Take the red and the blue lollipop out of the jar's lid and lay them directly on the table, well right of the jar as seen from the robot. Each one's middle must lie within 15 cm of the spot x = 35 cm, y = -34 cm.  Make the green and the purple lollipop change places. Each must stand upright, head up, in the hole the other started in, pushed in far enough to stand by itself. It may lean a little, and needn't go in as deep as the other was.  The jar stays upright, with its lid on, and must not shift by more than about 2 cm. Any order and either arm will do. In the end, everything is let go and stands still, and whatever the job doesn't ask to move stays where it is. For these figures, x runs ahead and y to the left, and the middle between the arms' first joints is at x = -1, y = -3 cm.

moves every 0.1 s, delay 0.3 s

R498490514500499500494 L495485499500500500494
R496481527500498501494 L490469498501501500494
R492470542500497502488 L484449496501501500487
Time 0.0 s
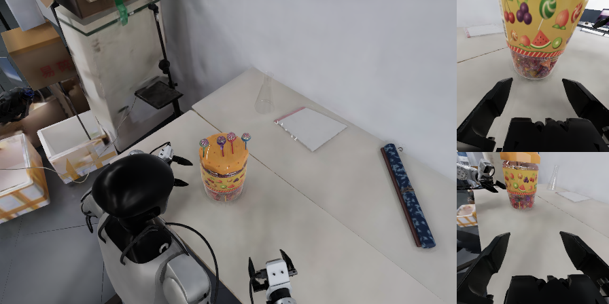C551 R523711328478524595597494524081e495696262 L469724399596526490491494401081e400703365

R490466549500496503491 L482439496502501499489
R489464552499496504487 L481435495501501499485
R489466551498496505490 L481434495501501499490
R489468550497497505486 L485433495501501499484
R490470550497497505490 L489432495502501499488
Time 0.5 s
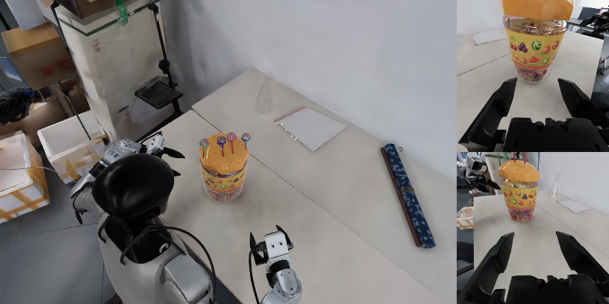C551 R521699344475523594596493527066e504694267 L463708398595529489490495401064e394696367

R491472550496497505489 L505435495501501500492
R493473551496498505493 L519438495501501500500
R493474551496498505500 L534448497
R494473552496498504500 L542458499498499499500
R497477545496498503500 L540471500496499500500
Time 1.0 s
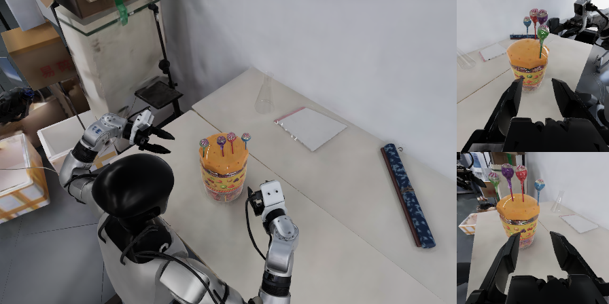C551 R517680368468520593594495533045e521688287 L461679396594531487486501401045e392680374

R500481538496499502500 L535477503496499500500
R503491522497501501500 L520486505496498499500
R503496510 L509491506497498497500
R502498502 L501494505498498496500
R501496502 L500493504500498497500
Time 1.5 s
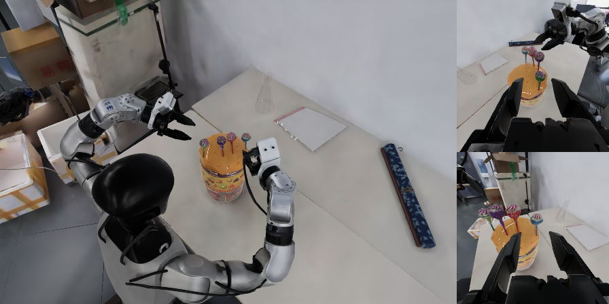C551 R513669388462522590592501538044e525678309 L477664394593535486484502401045e399660381

R500495502 L499493504
R500495502 L499494503
R499495501 L499494503
R500496500 L500496502
R500498500 L500498501
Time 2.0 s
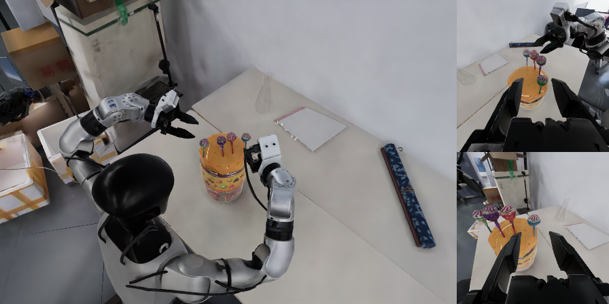C551 R514669389463523590593502537044e525677311 L479663395593533486485500401045e400657381

hold
hold
hold
hold
L511504494
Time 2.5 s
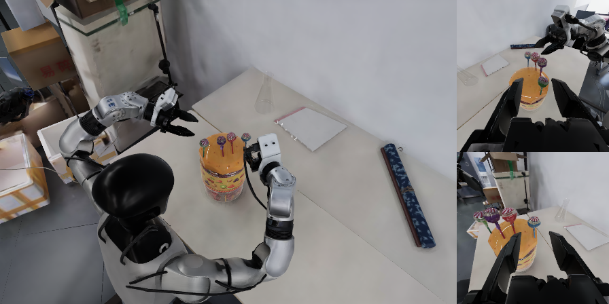C551 R514668390463523590593501537044e524677311 L479662395594531487486501401045e400656380

L523508488
R496503510 L532513482
R492506520 L534513482
R492508524 L529510487
R495509522 L525506492498500497500
R496508520 L522503496498500497500
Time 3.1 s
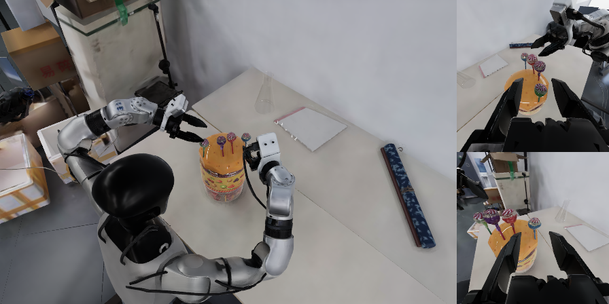C551 R512668391463522590593502538044e524677313 L486665391593534488486502401045e402651379

R495507519 L521503496
R497504513 L515495497501501496500
R498503507 L509488499502500495500
R500501502500500499460 L504491501501500497460
R499500501500500500460 L501496502500499498460
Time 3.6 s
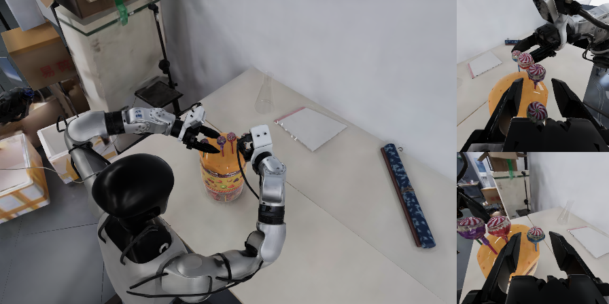C551 R509671400463522590593502538044e521677320 L496672388593535486486498401045e410645380

R499500501500500500472 L500497502500500499471
R499500501501500500475 L500498500500500499475
R499500501501500499475 L500498500500500499475
R499500500500500499475 L500498500500500499475
R499496500
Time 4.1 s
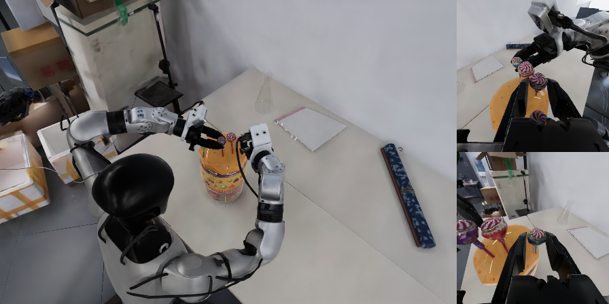C551 R509672402463523590593502537026e521677321 L498670388594533487486500401026e411644380

R499492500
R499487500
R500486499 Le499507504
R500487499 Le499508505
R500491498
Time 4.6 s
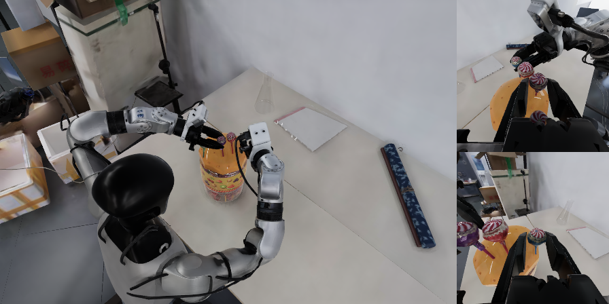C551 R509671402464523590593500537026e521676321 L498669388594533487487500401026e411645380

R501492498
R501492499
R501491499
R502491499
R501493498 L500499502
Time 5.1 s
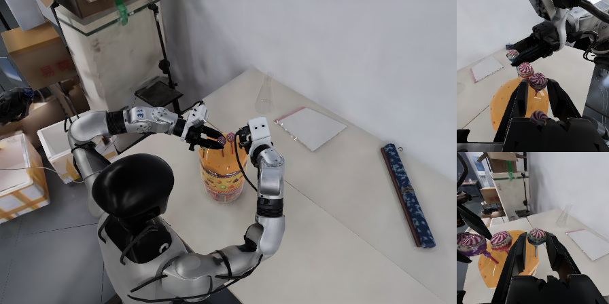C551 R508666402464523590593500537026e521673322 L498669387594533487486501401026e411646381

R502496498
R501499498 Le499505503
R501499499 Le499505503
R501499499
hold
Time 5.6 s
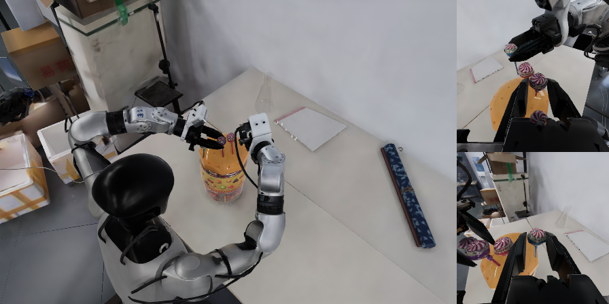C551 R509663402464523590593500537026e520671323 L498669387594532487486500401026e411647381

hold
hold
hold
R508509489496502501490 L500498500
R515517479492505500490 L499497500
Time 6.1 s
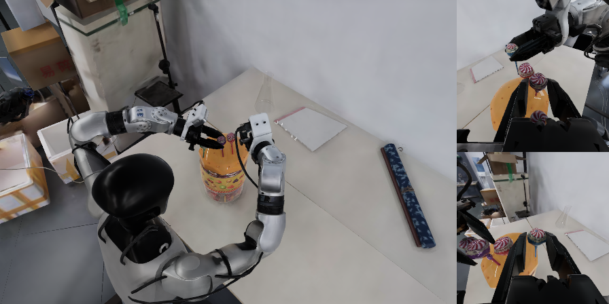C551 R509663402464523590593501537026e521671323 L498669387594532487486500401026e410647382

R512515483493504500490 L499498501
R510517482492504500490 L499497501
R514520479490505500490 L499495501
R519525473488506500490 L499493501
R519526473488506500490 L499493500
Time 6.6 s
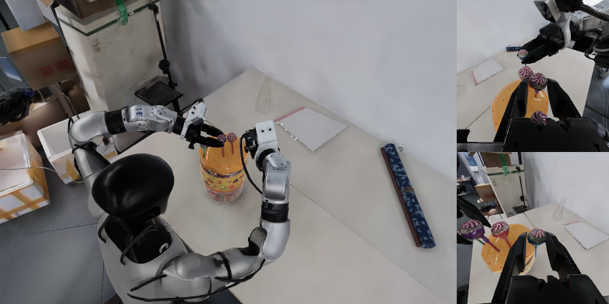C551 R513667396468530590595503532026e523671318 L498667388594531487486501401026e410647382

R519527472488506500490 L499493499
R518525472488506500490 L499492499
R519525472488506501490 L499494499e503502502
R519526472488506501490 L499496500e503504503
R520527472487507500490 L499495499
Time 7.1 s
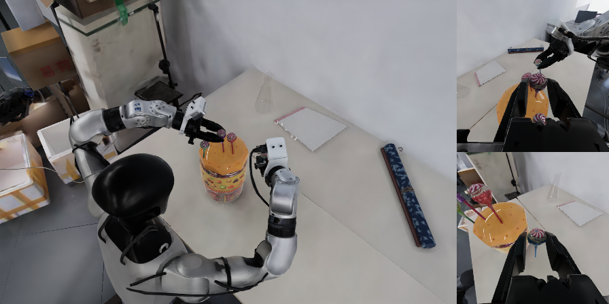C551 R522677385477545586597507522026e525672310 L498662388594531488486502401026e411646381

R519528472487507500490 L493494506
R520528472487507500490 L488500512
R521528471487507500490e501493479 L484503517
R522528471487507500490e500492480 L478505519
R520529472487507501490 L473507521
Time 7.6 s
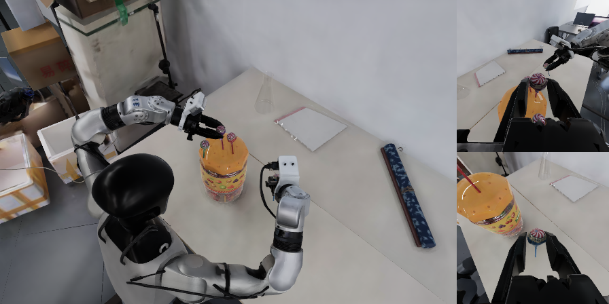C551 R531687372485559579599511510026e527672302 L497659389594530487486501401026e411647382

R519529473487506501490 L471509522499500503490
R522529471487507500490 L469510513499500503490
R524529470487508500490 L466511505499500503490
R524529470487508500490 L464513497499500504490
R524528469487508499490 L466514491500502504490
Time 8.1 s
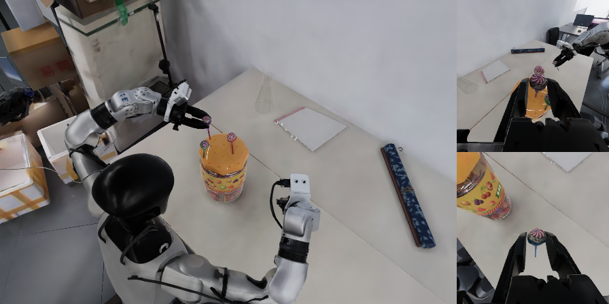C551 R540697360493573568599511499026e527669295 L487658397595529487486501401026e405650381

R525529468487508499490 L467513488500502504490
R524528467487508499490 L468514487500502504490
R525528467487508499490 L474513488499501504490
R525528466486509499490 L479511490499501504490
R525528466486509499490 L482510491499501504490
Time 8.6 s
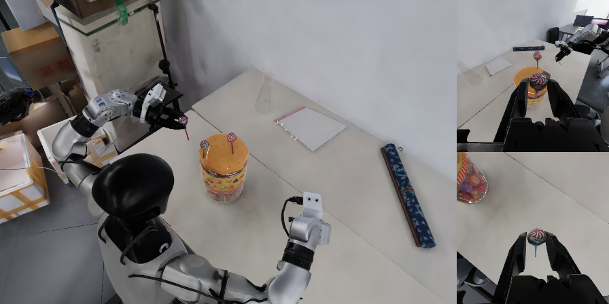C551 R549708348499584554599510486026e527669292 L471660397595528488487501401026e395658377

R524529466485509499490 L488509494499501504490
R523530468485508499490 L495508496499501504490
R519525473487506499490 L500507497499501504490
R516525478491504499490 L501507497498501504490
R513527483494503499490 L501507497498501503490
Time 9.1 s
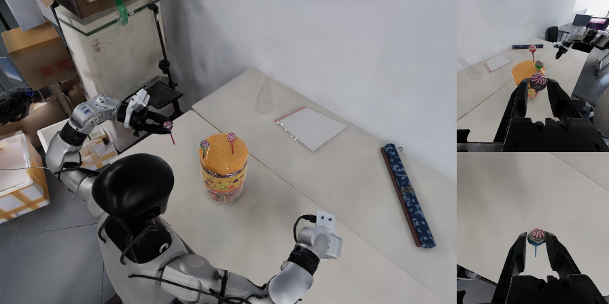C551 R558719335504593537596506474026e527670292 L462661394595528488487502401026e390663374

R508531490496501499490 L501507498498501503490
R505532492497501499490 L501506498499501503490
R504523493497501499490 L501505499
R503514494 L500504500
R502509492497501499518 L500502500
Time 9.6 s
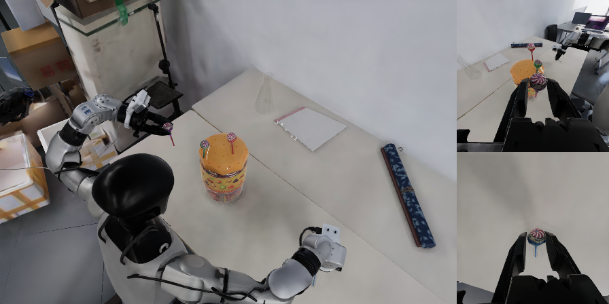C551 R563730330506596529595504469026e527674296 L462662394595529487486501401026e390663374

R501507492497500499518
R500506493497500500514
R501504495
R501504494
R501503495
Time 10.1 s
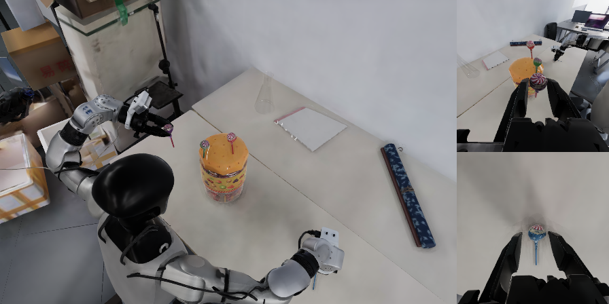C551 R563734330507596529595503469041e526676297 L462663393594531486486500401026e391663374

R500502497
R499487498
R498471500
R498472501
R490475508504498500500
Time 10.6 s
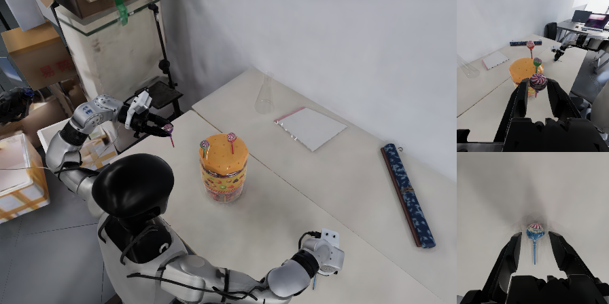C551 R564734329507596527595502469042e526676297 L462663393594531486486500401026e391663374

R483476513509495501500
R480473519512494501500
R476474524513493501500
R474474526514493501500
R473474526515492501500
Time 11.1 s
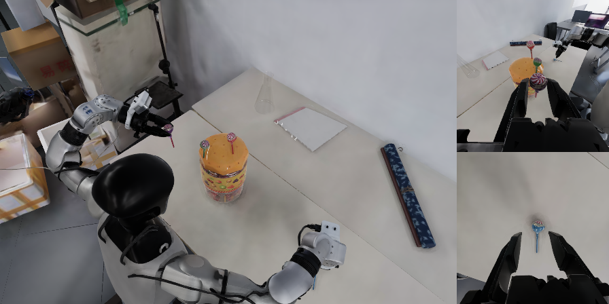C551 R561723331507595532596503472042e527671293 L462663393594531486486500401026e391663374

R473472527516492501500
R473471527516492501500
R474471526515492501500
R474471525515492501500
R474471525515493501500
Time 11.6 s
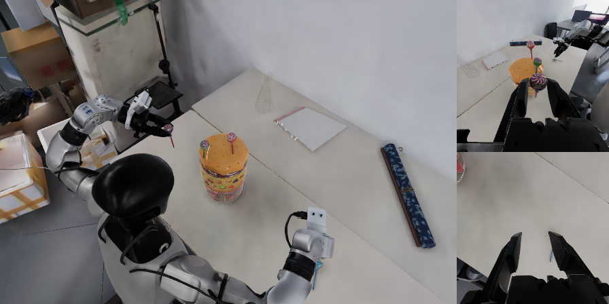C551 R550713341501587550598508484042e526669287 L462663393594531486486500401026e391663374

R474471524515493501500
R473470525515492501500
R471471525516491501500
R473472524515492501500
R473472524515492501500
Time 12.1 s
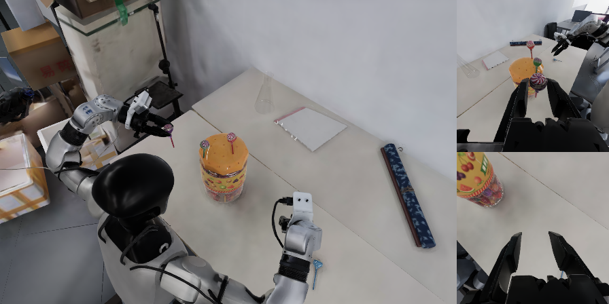C551 R540702351494575566599510497042e525670286 L462663393594531486486500401026e391663374

R472470525516492501500
R473470523516492501500
R473469523516492500500
R473469524516492500500
R473470523515492500500
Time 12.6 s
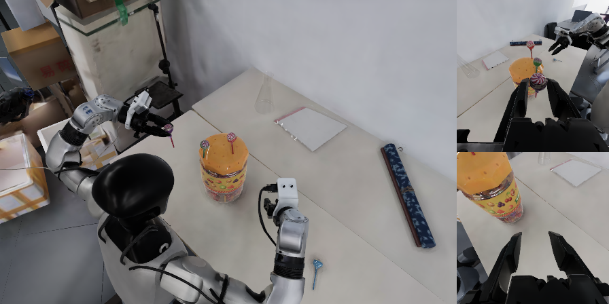C551 R528692361485560578599511511042e526673288 L462663393594531486486500401026e391663374

R474470522516491501500
R473469522517490501500
R478473519515492501500
R481473518512494500500
R483474517510496500500
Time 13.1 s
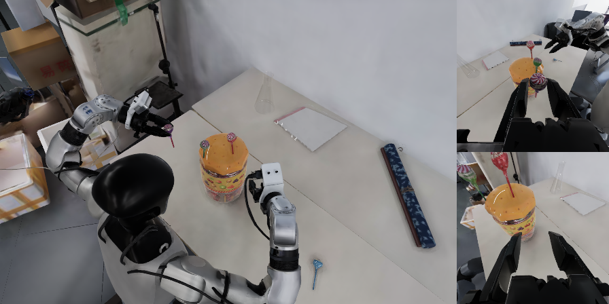C551 R517681372474542587597508525042e526676294 L462663393594531486486500401026e391663374

R483477515508496501500
R487483512506497501500
R489484509505497501500
R491485507504498501500
R493486506503498501500
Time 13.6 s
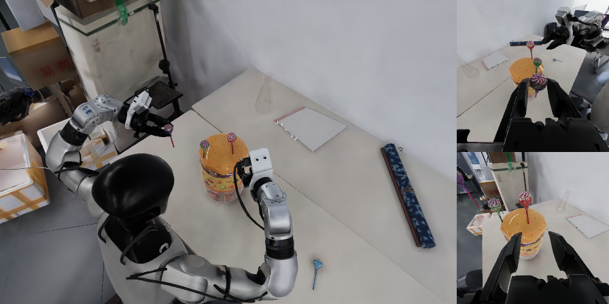C551 R508671379467528590594503534042e526676301 L462663393594531486486500401026e391663374

R494489505502498502500
R495491504
R494492504501498501500
R494491503
R494492503502498501500
